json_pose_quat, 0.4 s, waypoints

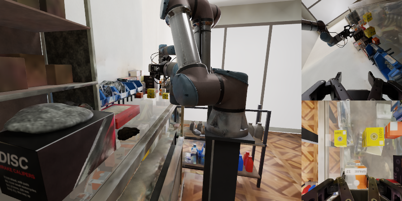R 433 -521 125, -1 1 -100, 100 -2 -1, 46. L 363 -13 264, 59 -80 9, 46 25 -85, 70. Camera 105 1018 264, 27 -94 -19, -96 -27 0
{"right": {"position": [0.433, -0.521, 0.125], "rotation": [0.006, -0.713, -0.701, -0.001], "gripper": 0.046}, "left": {"position": [0.363, -0.013, 0.264], "rotation": [0.412, -0.029, 0.676, -0.610], "gripper": 0.070}}

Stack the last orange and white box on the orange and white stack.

{"right": {"position": [0.432, -0.525, 0.109], "rotation": [-0.001, -0.714, -0.700, 0.001], "gripper": 0.006}}
